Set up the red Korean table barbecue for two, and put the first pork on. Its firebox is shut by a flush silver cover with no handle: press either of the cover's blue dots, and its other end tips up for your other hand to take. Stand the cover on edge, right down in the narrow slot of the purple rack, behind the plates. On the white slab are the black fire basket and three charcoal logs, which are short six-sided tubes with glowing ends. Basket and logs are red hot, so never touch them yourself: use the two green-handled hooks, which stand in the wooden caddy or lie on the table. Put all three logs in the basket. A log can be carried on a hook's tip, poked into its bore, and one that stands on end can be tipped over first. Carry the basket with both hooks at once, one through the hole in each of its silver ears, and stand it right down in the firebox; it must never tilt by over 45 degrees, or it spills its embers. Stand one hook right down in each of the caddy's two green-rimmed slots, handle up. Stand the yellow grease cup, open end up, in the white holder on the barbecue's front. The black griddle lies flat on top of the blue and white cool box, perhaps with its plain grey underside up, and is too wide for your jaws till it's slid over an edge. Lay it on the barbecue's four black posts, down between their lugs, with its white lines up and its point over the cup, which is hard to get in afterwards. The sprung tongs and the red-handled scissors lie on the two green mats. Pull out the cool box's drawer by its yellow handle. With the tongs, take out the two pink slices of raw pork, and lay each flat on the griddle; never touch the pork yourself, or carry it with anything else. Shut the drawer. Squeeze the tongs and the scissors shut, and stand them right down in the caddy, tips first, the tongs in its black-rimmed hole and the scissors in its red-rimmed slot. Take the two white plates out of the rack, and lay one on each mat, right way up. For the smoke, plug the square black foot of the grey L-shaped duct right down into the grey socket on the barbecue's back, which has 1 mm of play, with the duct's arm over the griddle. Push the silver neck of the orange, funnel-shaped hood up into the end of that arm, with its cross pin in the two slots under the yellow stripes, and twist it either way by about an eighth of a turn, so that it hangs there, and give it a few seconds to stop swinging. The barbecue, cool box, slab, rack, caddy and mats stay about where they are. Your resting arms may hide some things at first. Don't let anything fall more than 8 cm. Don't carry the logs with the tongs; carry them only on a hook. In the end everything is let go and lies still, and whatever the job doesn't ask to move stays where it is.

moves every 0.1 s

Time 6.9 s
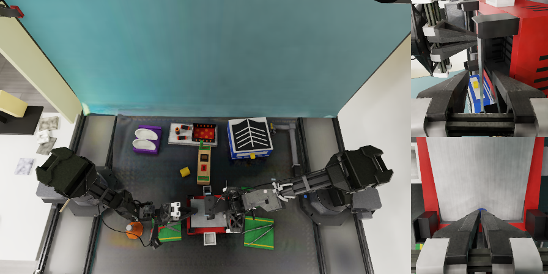C564 R517743289471596498495501600000 L490736288596528504472596499027

R502506500 L508503501
R503506500 L505501501
R503507500 L503501500
R503507501 L503501501
R503507500 L503501500500500500474
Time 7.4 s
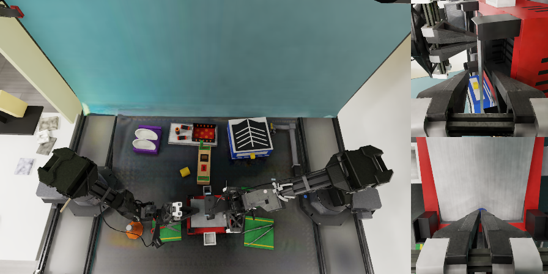C564 R517743289471596498495501600000 L491736288596528504472596499027

R502506500 L503501501500500500473
R503507500 L503501500500500500486
R503506501 L502500500
R502506500 L502500501
R502507500 L503500501
R502506500 L502500500
R503507500 L502500501
R502506500 L503500501
R502506500 L502500500
R502506500 L502500501
R502506500 L502500500
R503507500 L502500500
R503507500 L502500501
R503490500 L501500501
R503473500500500501500 L500499500
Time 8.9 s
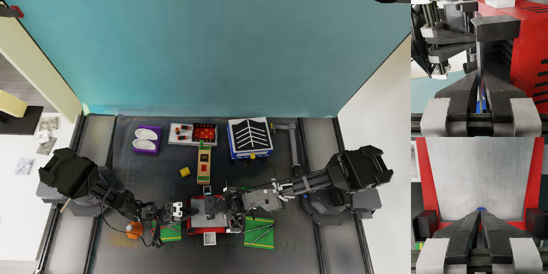C564 R518743290473596498495500600000 L491737288596528504472596499003

R505458500
R504446500499500504500
R512453501499499506500
R520464502499498508500
R537469505499496510500
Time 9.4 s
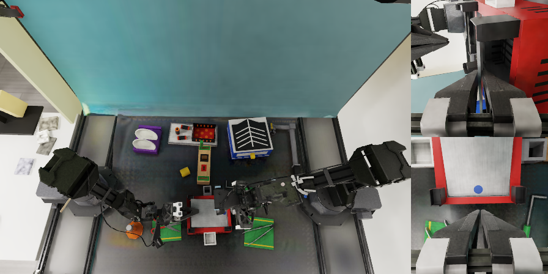C564 R524727291468595498495501600000 L491737288596528504472596499003

R551470508499494512500
R560467510499494514500 L493491499
R564468511498495514500 L487482498
R562471511498495513500 L478468498
R560474510499495512500 L472458498
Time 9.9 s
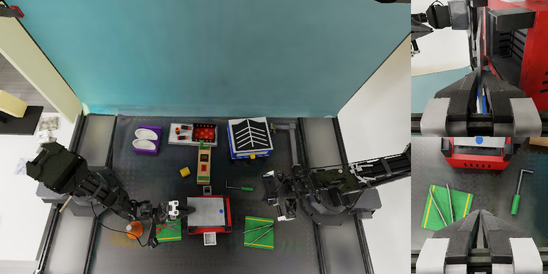C564 R547714294451587493487501599000 L489731289596528505472596499003

R547481509499496509500 L471455507
R535488506499497505500 L473457516
R519496504 L473460534498500501498
R508501501 L472463549497498502498
R501503500 L471468560496495504498
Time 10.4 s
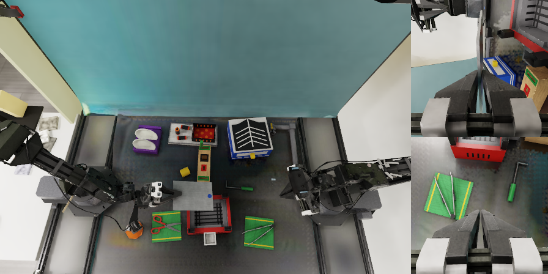C564 R562707297443581490483501599000 L476710302596529505472596497003

R500503499 L469473562495494505498
R500503499 L467481562493492508498
R499503499 L467486564493490510498
R499503500 L467493565490487513498
R499502500 L468493565487486513498
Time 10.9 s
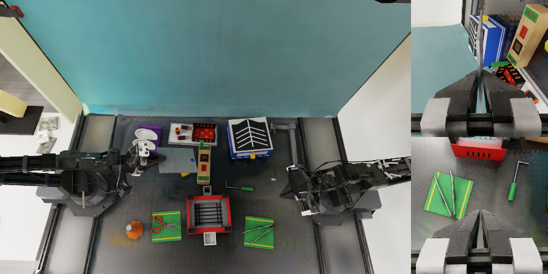C564 R562708297443582490483501599000 L462703331589543517460590481003

L469497565484483515498
L470499563482480516498
L473504557481479518498
L475507553481479519498
L478509548482479520498
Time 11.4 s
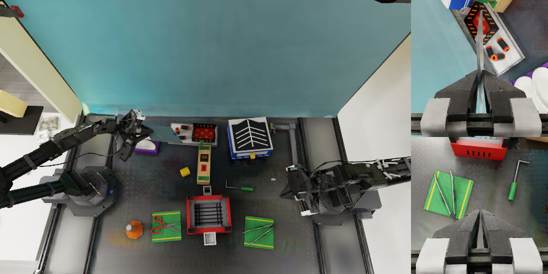C564 R561708297444582490483501599000 L450704355569567527452571448003

L479510544482478520498
L481510539482479520498
L483510536482479520498
L484509534482478519498
L485509531483478519498
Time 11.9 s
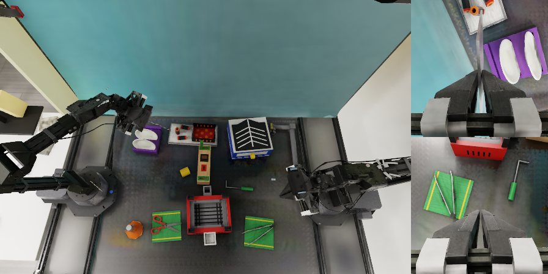C564 R561708297444582490483501599000 L440709373533592522463534413003

L487508528483478519498
L487509525482479520498
L489509522483481518498
L490510518485483516498
L494515512490489510498
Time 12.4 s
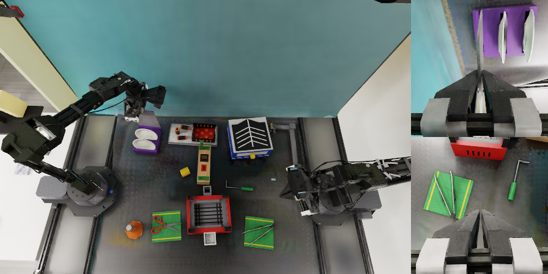C564 R561708297444582490483501599000 L435714382502600503487504401003

L496519507495494505498
L499513502498498502498
L500507501
L500503499
L499503498
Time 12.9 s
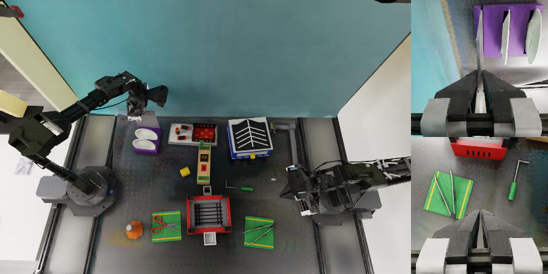C564 R561708297444582490483501599000 L435718384500600501490501400003

L499502498
L499502499
L499502498
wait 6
L501502501
L501505501
L501506502
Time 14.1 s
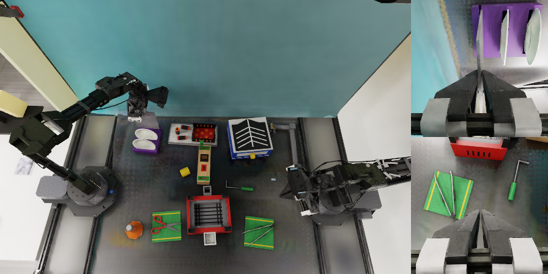C564 R561708297444582490483501599000 L435719383499600500490500400003

L501506502
L501505501
L501502501
hold
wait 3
L500503501
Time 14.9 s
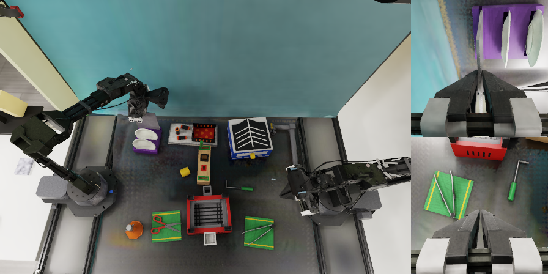C564 R561708297444582490483501599000 L435720383499600500490500400003

L500506501
L500506499
L499506501
L500507501
L500508501
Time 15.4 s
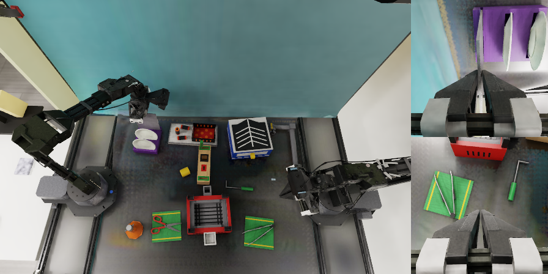C564 R561708297444582490483501599000 L435723384499600500490500400003

L500509501
L499506501
L499506500
L499507500
L499506501
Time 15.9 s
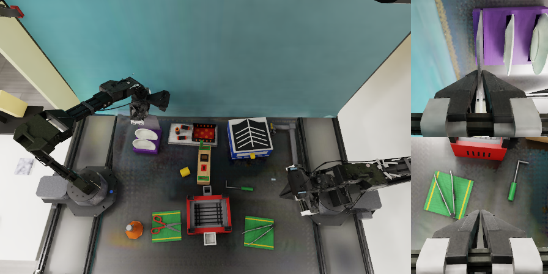C564 R561708297444582490483501599000 L436726384499600500490500400003

L500507500
L499508500
L499507499
L499504500
L499503499
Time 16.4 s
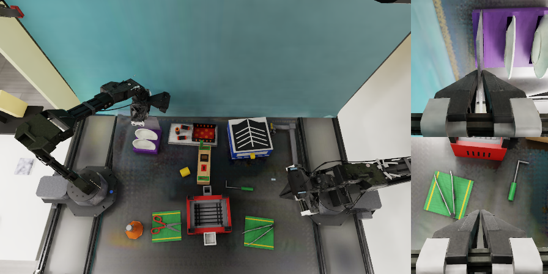C564 R561708297444582490483501599000 L436728384499600500490500400003

L500500500
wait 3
R493506503501502501514 L501499500500500500514
R486511507502504503507 L500500500500500500514
R476524514502507504508 L500487501501500500511
R470534520503509504500 L500475501
R467545526503511505515 L503465499502500499500
